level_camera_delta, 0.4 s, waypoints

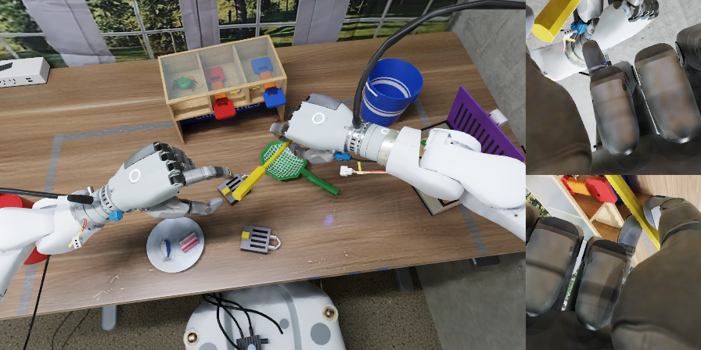R 45 555 362, -20 88 43, 65 45 -61, 6, tips -50 -154 229, -48 -166 229, -23 -143 136, -2 -144 133, 17 -150 125. L -71 507 243, 77 54 32, 35 -80 49, 42, tips -81 138 220, -81 189 222, -45 148 126, -24 151 123, -4 157 116. Camera 772, 0 89 47, 100 1 0

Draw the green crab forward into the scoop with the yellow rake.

R523490514506485467494t500500500 L517503496525510526502t500500500i500500500
